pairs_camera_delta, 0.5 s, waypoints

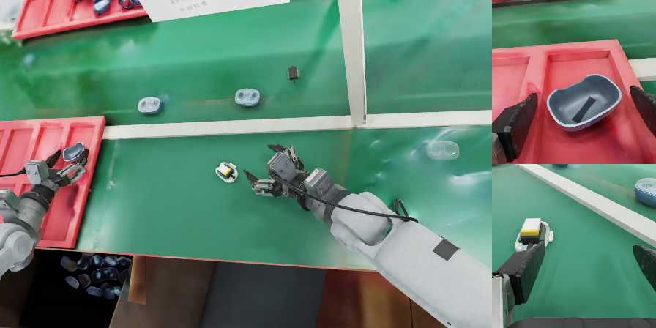R 26 -11 937, -55 -37 75, 67 -73 14, 79. L -451 -33 1085, 21 -68 70, 96 -1 -30, 79. Camera 846, -27 -41 -87

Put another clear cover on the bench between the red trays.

R: position x=+0 y=+0 z=+0 grip=-1 | L: position x=+128 y=-91 z=-16 rotation rx=-3.7 ry=-0.3 rz=+0.4 grip=-1
